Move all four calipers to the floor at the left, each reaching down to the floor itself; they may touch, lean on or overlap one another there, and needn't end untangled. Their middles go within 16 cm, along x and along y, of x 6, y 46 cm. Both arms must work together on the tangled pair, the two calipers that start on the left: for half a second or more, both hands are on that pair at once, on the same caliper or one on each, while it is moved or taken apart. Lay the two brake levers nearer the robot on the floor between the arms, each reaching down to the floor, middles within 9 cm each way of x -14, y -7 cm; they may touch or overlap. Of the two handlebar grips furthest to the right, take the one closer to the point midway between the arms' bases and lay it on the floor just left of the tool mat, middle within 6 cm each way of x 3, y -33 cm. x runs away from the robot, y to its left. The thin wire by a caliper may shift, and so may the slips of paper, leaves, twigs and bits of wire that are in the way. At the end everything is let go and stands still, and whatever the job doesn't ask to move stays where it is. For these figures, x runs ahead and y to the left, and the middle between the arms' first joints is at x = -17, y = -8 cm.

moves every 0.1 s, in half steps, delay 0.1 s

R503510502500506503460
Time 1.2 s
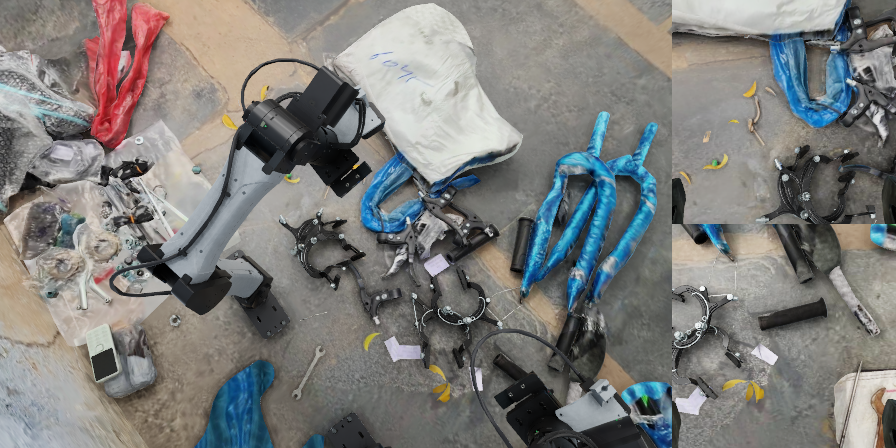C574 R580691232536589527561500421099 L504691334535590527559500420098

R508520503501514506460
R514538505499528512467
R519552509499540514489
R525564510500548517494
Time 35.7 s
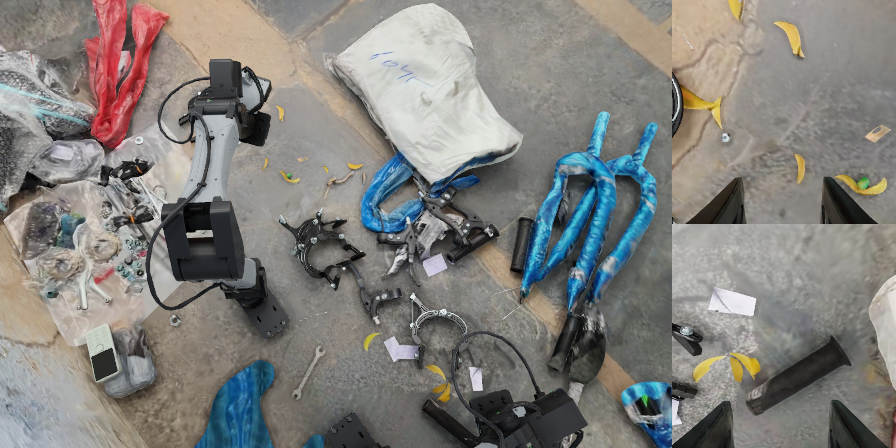C574 R571731225516599504528500404047 L457737369511592537595501470039

L571494423498532496500
L571496423498532496500
L569498422498532496500
L566500419496530495500
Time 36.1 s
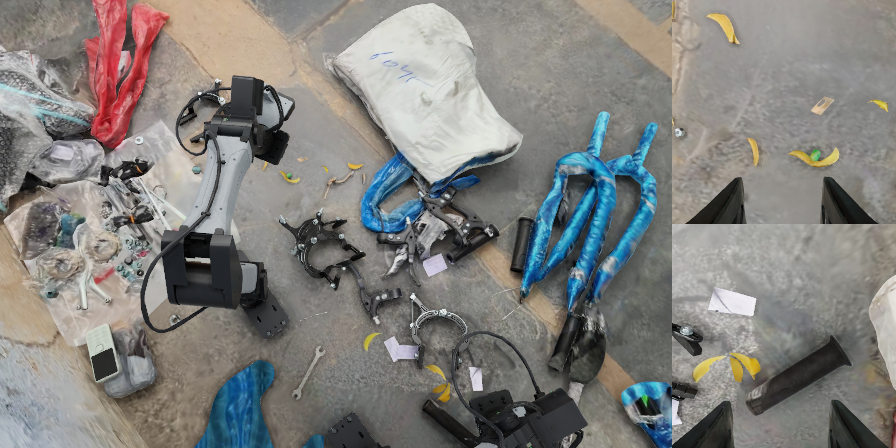C574 R571731225516599504528500404047 L469735358517592535589501454039

L566500419496530495500
L566500419495530496500
L564502418495528496500
L562502419495526496500
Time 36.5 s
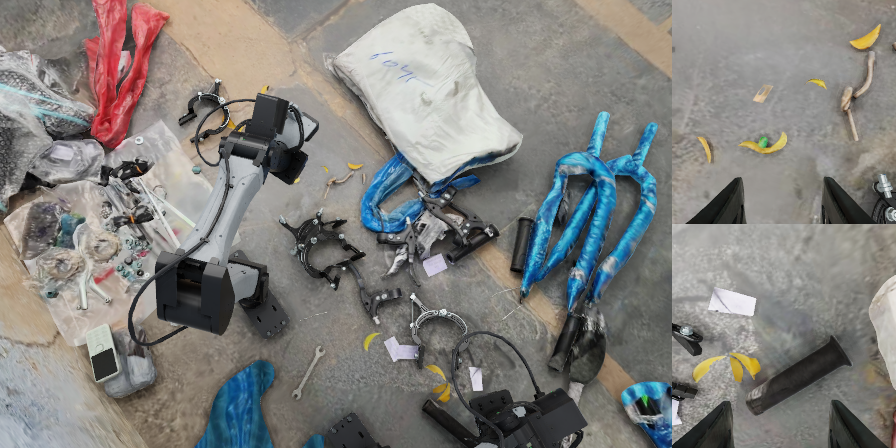C574 R571731225516599504528500404047 L480734348523592532579501439039

L559504419497524498500
L555504421496524499500
L553504424496522499500
L549504427496520499500
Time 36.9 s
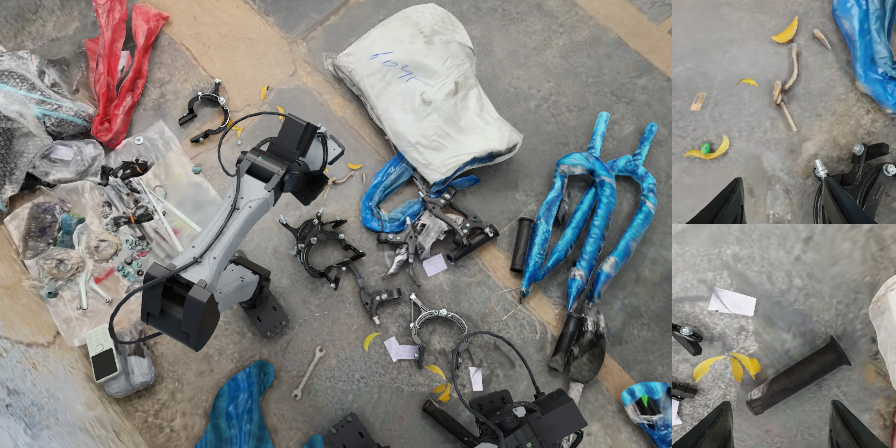C574 R571731225516599504528500404047 L490733338529591528570500428039

L549504427497520500500
L547504425497520500500
L547504428496520502500
L546506430496518502500
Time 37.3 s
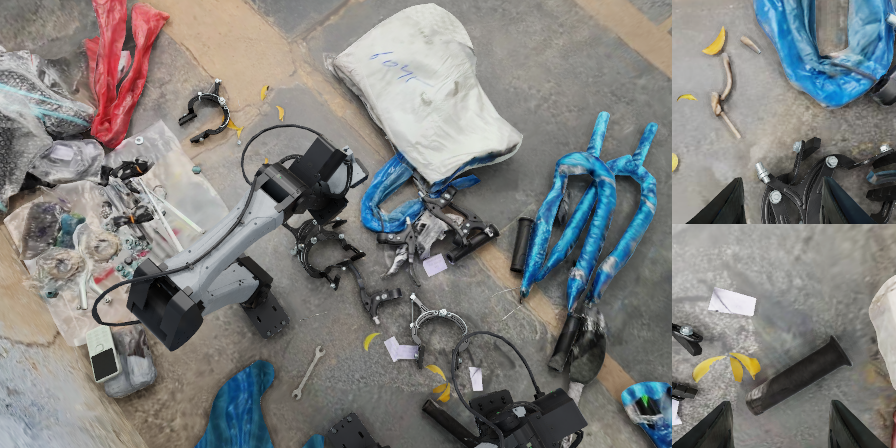C574 R571731225516599504528500404047 L502732326534591522556500417039

L545504431498518503500
L547502435499518502500
L549500439499518502500
L551496443500518500500
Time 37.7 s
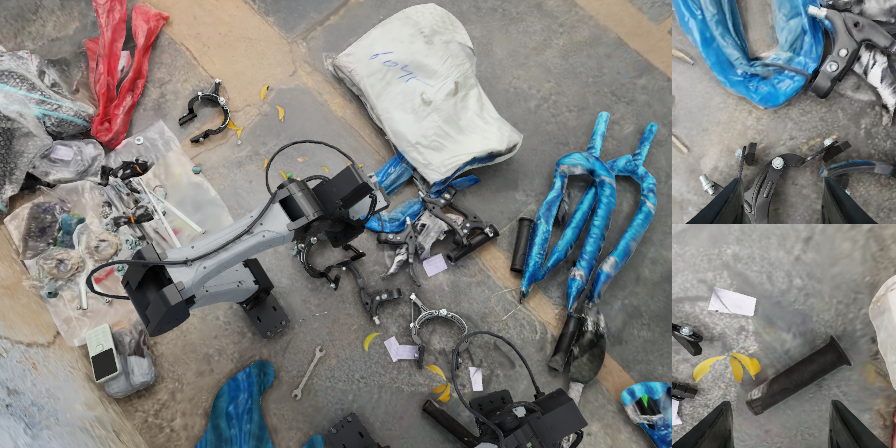C574 R571731225516599504528500404047 L510733316534592517545499411039

L556490444501518496500
L558490444501518496500
L562490446502518494500
L564492445502520494500
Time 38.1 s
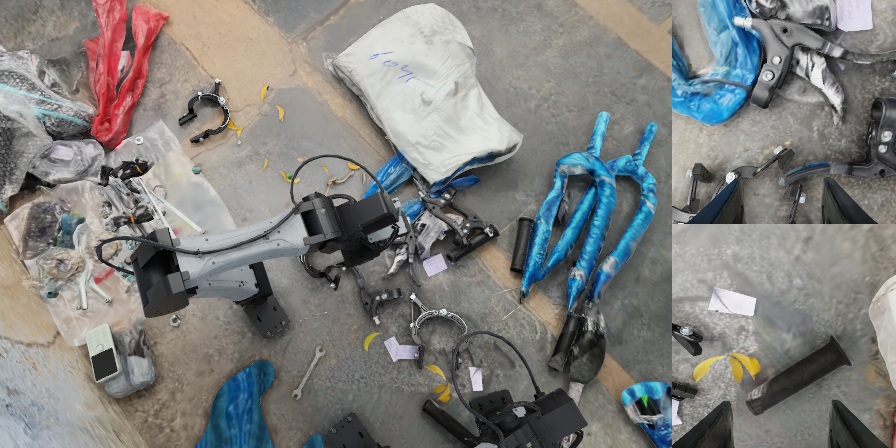C574 R571731225516599504528500404047 L518734305535593511533499405039

L564494445502520494500
L564496445502520494500
L566496444502522494500
L566498444500522493500
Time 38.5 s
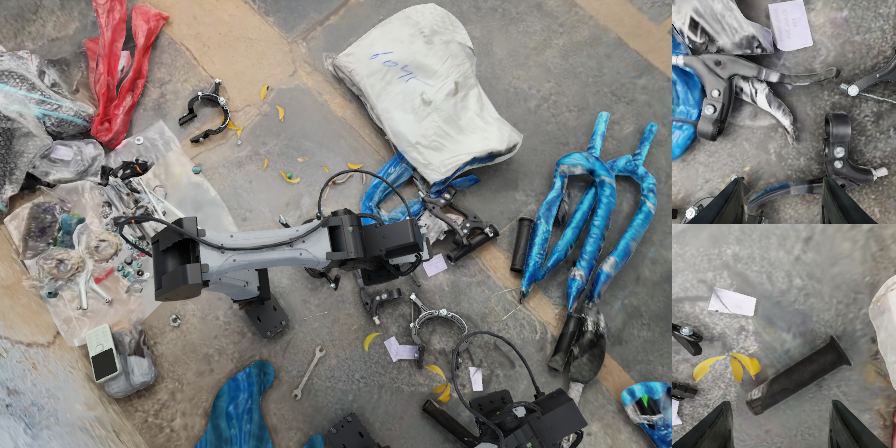C574 R571731225516599504528500404047 L528735295535593506520499402039

L566500444501522491500
L567504442501524491500
L564504443500524493500
L548500461500516493500
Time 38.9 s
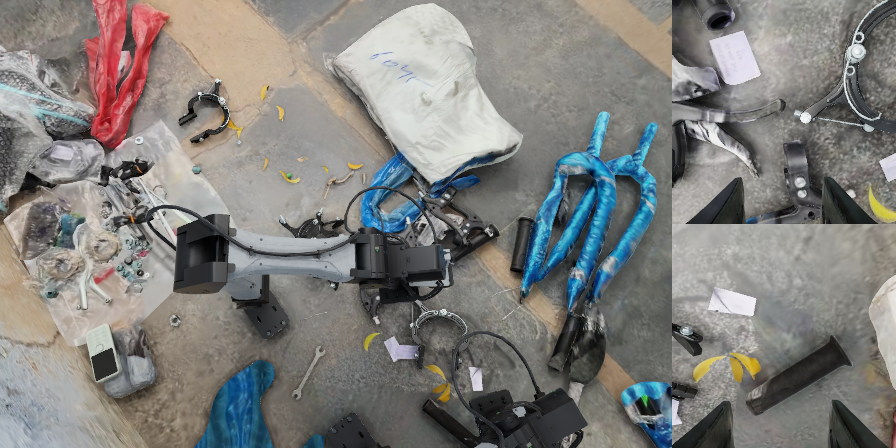C574 R571731225516599504528500404047 L538737284536593501505499400039

L542498466500516493500
L538498468500516493500
L539500464499518494500
L535502466499516494500
